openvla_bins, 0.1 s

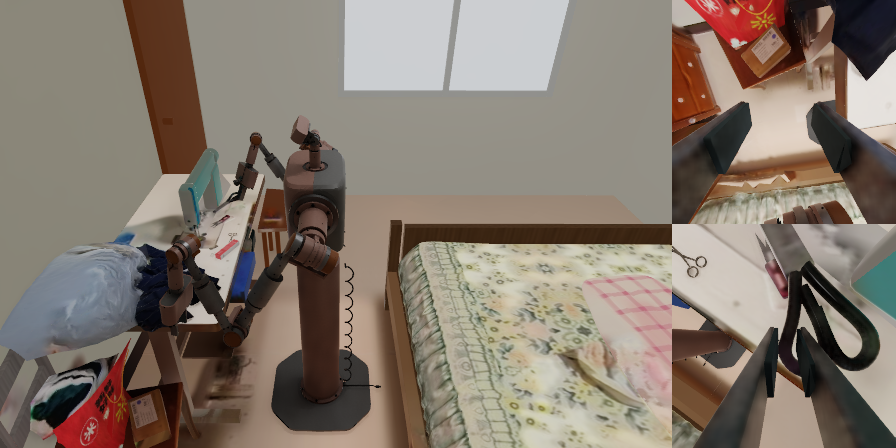R -468 -132 2214, -32 90 29, -59 -42 69, 15. L -507 329 1460, -15 82 56, 18 -53 83, 51. Camera 1930, 0 -84 -54

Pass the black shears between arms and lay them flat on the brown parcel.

129 126 127 127 126 127 0 128 128 128 128 128 128 164
